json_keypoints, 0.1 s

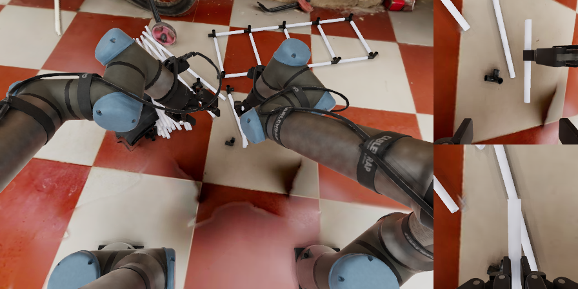R 479 -89 90, 0 26 -97, -1 -97 -26, 12. L 415 39 201, 0 -57 -82, 0 -82 57, 87. Camera 76 6 760, 41 0 -91, 1 -100 0
{"right": {"points": [479.1, -119.9, 205.6, 478.9, -73.5, 93.8, 478.7, -104.5, 85.5]}, "left": {"points": [415.1, 107.1, 299.9, 415.0, -5.2, 231.7, 415.5, 82.5, 170.9]}}

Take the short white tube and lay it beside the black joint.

{"right": {"points": [451.2, -147.2, 181.4, 451.2, -130.7, 62.1, 451.2, -150.8, 61.0]}, "left": {"points": [414.9, 107.1, 299.9, 414.9, -5.4, 231.9, 415.3, 82.7, 170.7]}}
